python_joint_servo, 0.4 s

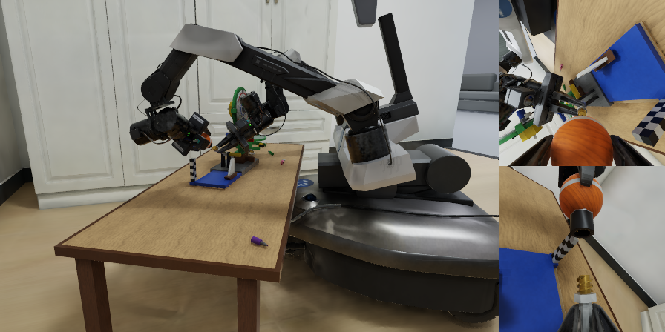R joints 50 142 -68 -60 -21 -54, 387 83 395, 73 47 -49, 67 -36 64, 11. L joints 1 139 -107 58 -65 -131, 401 195 440, -10 -91 -41, 53 31 -79, 50. Camera 76 1048 600, 21 -95 -25, -98 -21 0
right.servo_j([0.881, 2.482, -1.189, -1.044, -0.367, -0.934])
right.gripper.move(0.011)
left.servo_j([0.017, 2.424, -1.868, 1.014, -1.139, -2.280])
left.gripper.move(0.050)

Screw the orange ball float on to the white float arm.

right.servo_j([0.882, 2.482, -1.189, -1.044, -0.370, -0.932])
right.gripper.move(0.000)
left.servo_j([-0.023, 2.398, -1.778, 0.864, -1.138, -2.368])
left.gripper.move(0.008)
